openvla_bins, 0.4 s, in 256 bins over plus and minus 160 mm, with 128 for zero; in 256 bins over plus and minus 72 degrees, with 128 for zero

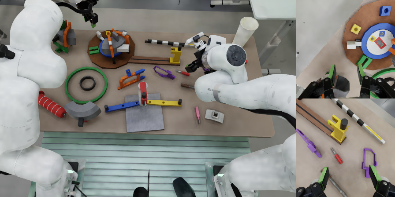R 218 -174 1090, -19 -11 98, 79 -60 8, 82. L -293 -384 1191, -1 43 90, 70 65 -30, 52. Camera 1036, 1 -44 -90

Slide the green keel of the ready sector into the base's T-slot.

128 128 128 128 128 128 254 60 122 83 128 125 122 116
